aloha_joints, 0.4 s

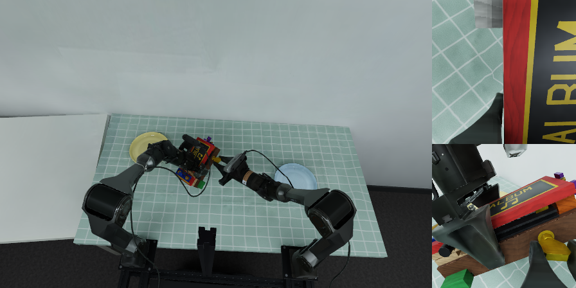R joints 40 96 -38 -20 -39 7, 309 22 175, 58 76 -29, 79 -61 0, 26. L joints -18 90 -55 -36 43 39, 304 105 134, 20 -49 -85, -62 -74 27, 87. Camera -141 30 1025, 53 1 -85, 6 -100 3
[-0.313, 1.571, -0.966, -0.635, 0.751, 0.680, 0.87, 0.694, 1.675, -0.663, -0.345, -0.675, 0.131, 0.26]

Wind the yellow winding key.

[-0.313, 1.571, -0.966, -0.635, 0.751, 0.680, 0.74, 0.683, 1.691, -0.653, -0.377, -0.721, 1.144, 0.22]
